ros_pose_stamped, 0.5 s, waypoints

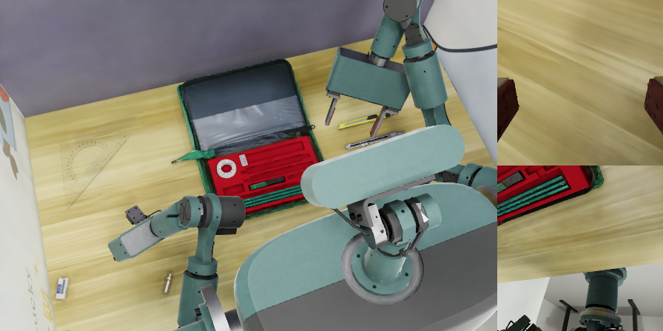R 376 -200 194, -32 38 -87, -53 -83 -18, 86. L 336 282 92, 31 40 -86, 34 -89 -29, 62. Camera -129 213 1196, 43 -16 -89, -35 -94 0
right_pose: {position: {x: 0.3758, y: -0.1999, z: 0.1936}, orientation: {x: -0.934, y: 0.249, z: 0.209, w: 0.149}}
right_gripper: {position: 0.0860}
left_pose: {position: {x: 0.3361, y: 0.2820, z: 0.0923}, orientation: {x: -0.954, y: -0.141, z: -0.191, w: 0.182}}
left_gripper: {position: 0.0619}

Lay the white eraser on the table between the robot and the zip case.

right_pose: {position: {x: 0.3758, y: -0.1999, z: 0.1937}, orientation: {x: -0.934, y: 0.249, z: 0.209, w: 0.149}}
left_pose: {position: {x: 0.3224, y: 0.3767, z: 0.0848}, orientation: {x: -0.824, y: -0.461, z: -0.255, w: 0.209}}
left_gripper: {position: 0.0616}
